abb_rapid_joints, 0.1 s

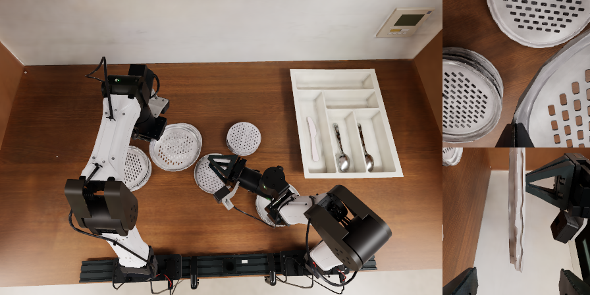R joints 37 98 21 75 -24 -91, 279 48 180, 48 87 -3, 3 2 100, 50. L joints -5 109 104 -86 0 15, 356 224 186, -3 0 -100, -33 -94 1, 2. Camera 35 45 931, 36 -3 -93, -3 -100 2
T_ROB_R: MoveAbsJ [36.8,97.8,21.5,74.9,-24.5,-90.7], vmax, fine, tool0;
T_ROB_R: g_MoveTo 49.6;
T_ROB_L: MoveAbsJ [-5.5,109.2,104.5,-85.5,-0.4,14.8], vmax, fine, tool0;
T_ROB_L: g_MoveTo 1.8;

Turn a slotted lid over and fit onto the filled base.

T_ROB_R: g_MoveTo 50.1;
T_ROB_L: MoveAbsJ [-5.6,109.4,106.7,-86.3,-0.4,13.8], vmax, fine, tool0;
T_ROB_L: g_MoveTo 0.0;
